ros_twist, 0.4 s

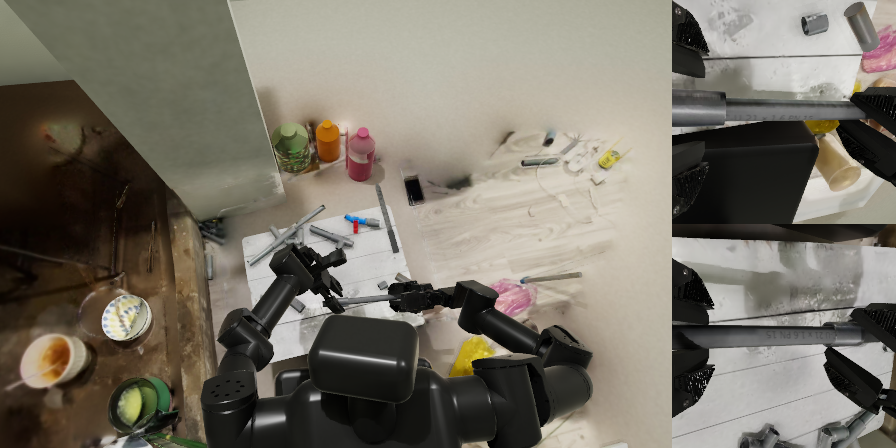R 315 -150 142, 21 58 -79, 97 0 25, 20. L 314 19 138, -44 -50 -75, -86 0 50, 55. Camera 57 43 1509, 37 -2 -93, -9 -100 -1

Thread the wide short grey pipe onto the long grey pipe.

right_twist: {linear: {x: 0.000, y: 0.000, z: 0.000}, angular: {x: 0.00, y: 0.00, z: 0.00}}
right_gripper: {position: 0.000}
left_twist: {linear: {x: 0.005, y: 0.008, z: 0.010}, angular: {x: 0.00, y: 0.01, z: 0.00}}
left_gripper: {position: 0.059}
